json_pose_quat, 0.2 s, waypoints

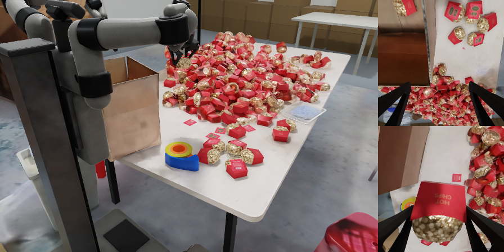R 412 -97 365, 2 32 -95, 100 2 3, 75. L 312 254 383, 22 -5 -98, 22 98 -1, 89. Camera -429 -899 705, 65 58 -49, 67 -74 0
{"right": {"position": [0.412, -0.097, 0.365], "rotation": [0.105, -0.689, -0.707, -0.121], "gripper": 0.075}, "left": {"position": [0.312, 0.254, 0.383], "rotation": [0.111, 0.110, 0.988, -0.015], "gripper": 0.089}}

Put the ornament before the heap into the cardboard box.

{"right": {"position": [0.359, -0.060, 0.391], "rotation": [0.109, -0.671, -0.725, -0.109], "gripper": 0.034}}
